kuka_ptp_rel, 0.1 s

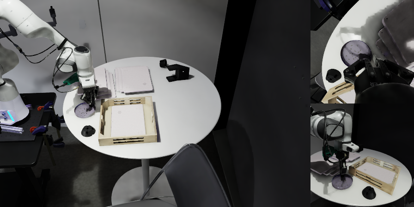R joints -28 3 23 -142 -1 145 24, 474 -38 18, 0 0 -100, 46 89 0, 24. Camera 828 -1202 1006, 0 76 -65, 100 0 0

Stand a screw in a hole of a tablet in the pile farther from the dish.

PTP_REL {A1 -0.03, A2 -0.81, A3 0.05, A4 0.09, A5 0.53, A6 -0.81, A7 -0.40}
GRIP(24.3)
